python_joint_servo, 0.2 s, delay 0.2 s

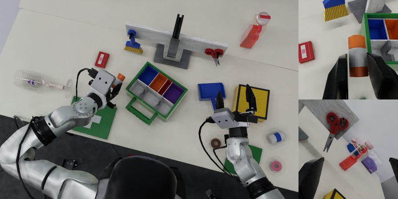R joints -23 -74 37 -22 24 3 -29, 355 -177 159, 96 27 0, 19 -68 71, 80. L joints -24 80 -21 -31 -90 31 24, 312 161 110, 76 -30 -57, -35 -93 2, 21. Camera 74 -2 940, 25 6 -97, 24 -97 0
right.servo_j([-0.397, -1.300, 0.644, -0.381, 0.425, 0.060, -0.498])
right.gripper.move(0.080)
left.servo_j([-0.427, 1.403, -0.369, -0.537, -1.565, 0.535, 0.422])
left.gripper.move(0.021)

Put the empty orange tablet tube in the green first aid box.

right.gripper.move(0.082)
left.servo_j([-0.803, 1.134, -0.537, -0.409, -1.668, 0.784, 0.642])
left.gripper.move(0.000)
